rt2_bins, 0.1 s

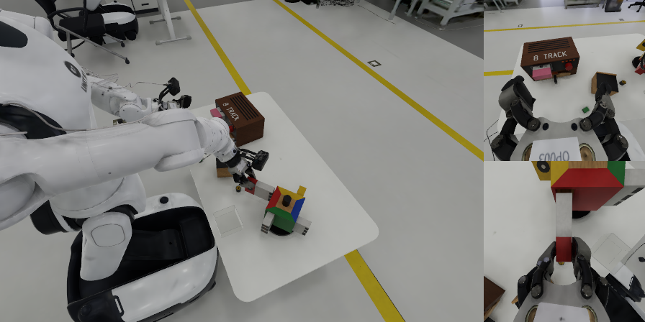R 504 -127 118, 42 -48 -77, -76 -65 0, 28. L 399 239 220, 95 -10 -29, -10 -99 0, 120. Camera 281 -559 865, 24 57 -78, 92 -39 0

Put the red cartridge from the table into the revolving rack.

0 129 127 128 128 128 128 229 128 128 128 128 128 128 0
